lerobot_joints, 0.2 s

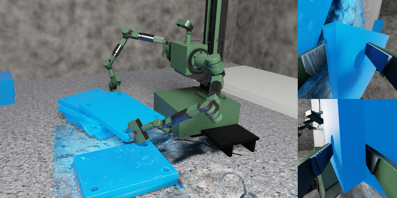R joints 12 61 -60 -76 15 -48 134, 476 -302 249, -6 76 -65, 28 -61 -74, 57. L joints 24 41 19 -94 -20 -1 -139, 549 246 145, 47 -68 -56, 34 -45 83, 72. Camera 938 1742 965, -32 -88 -34, -94 34 0
{"right_j1.pos": 12.3, "right_j2.pos": 60.7, "right_j3.pos": -60.4, "right_j4.pos": -76.0, "right_j5.pos": 14.6, "right_j6.pos": -48.2, "right_j7.pos": 134.5, "right_grip.pos": 67, "left_j1.pos": 24.3, "left_j2.pos": 40.8, "left_j3.pos": 19.1, "left_j4.pos": -94.4, "left_j5.pos": -20.0, "left_j6.pos": -0.7, "left_j7.pos": -138.9, "left_grip.pos": 83}

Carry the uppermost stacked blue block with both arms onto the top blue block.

{"right_j1.pos": 12.4, "right_j2.pos": 60.1, "right_j3.pos": -59.9, "right_j4.pos": -76.2, "right_j5.pos": 14.8, "right_j6.pos": -49.0, "right_j7.pos": 134.3, "right_grip.pos": 47, "left_j1.pos": 23.7, "left_j2.pos": 40.8, "left_j3.pos": 19.2, "left_j4.pos": -94.9, "left_j5.pos": -20.3, "left_j6.pos": -0.5, "left_j7.pos": -139.2, "left_grip.pos": 63}
